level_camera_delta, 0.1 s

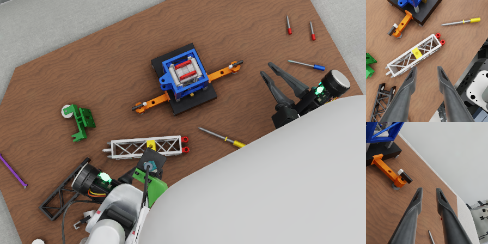R 148 722 211, -63 11 77, 52 -67 52, 18. L -48 680 45, 26 78 57, 87 7 -49, 26. Camera 817, 0 99 17, 100 0 0

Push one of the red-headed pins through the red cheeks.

R509501504487512506501 L500500500500500500499
